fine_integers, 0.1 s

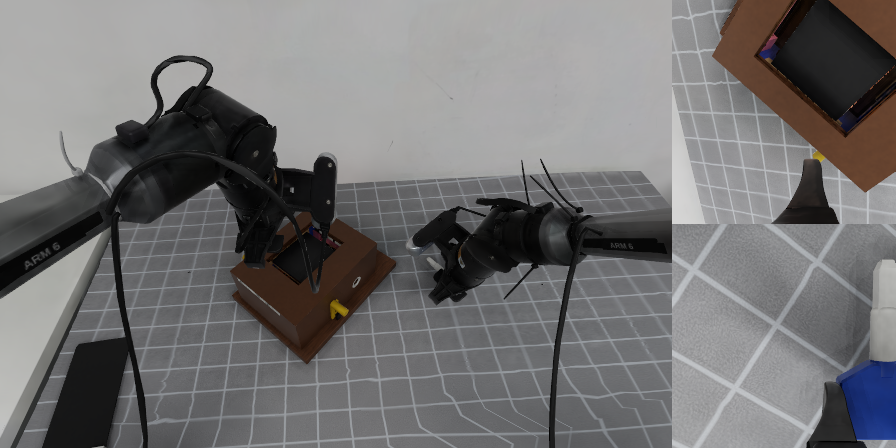R 365 -152 39, 32 -2 -95, 57 -80 21, 39. L 343 136 212, 33 3 -94, -94 8 -33, 48. Camera 11 38 597, 66 2 -75, 0 -100 -3
36454,-15171,3911,28328,9528,4548,3943,34291,13577,21246,-19374,20978,-3004,4779

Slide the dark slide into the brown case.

35393,-12426,4977,27851,10299,5165,0,33086,16880,21127,-20441,20328,-2385,4803
